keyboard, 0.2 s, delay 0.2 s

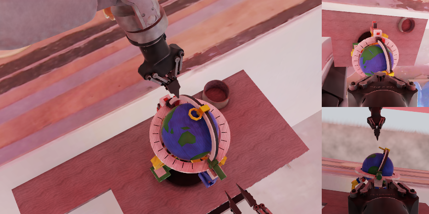R 162 760 179, -52 0 85, 85 -13 51, 27. L 33 627 352, 32 93 -18, 80 -17 57, 0. Camera 882, 0 89 46, 100 0 0

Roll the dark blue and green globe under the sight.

L> a1 f21 s19 i3 q1 l3
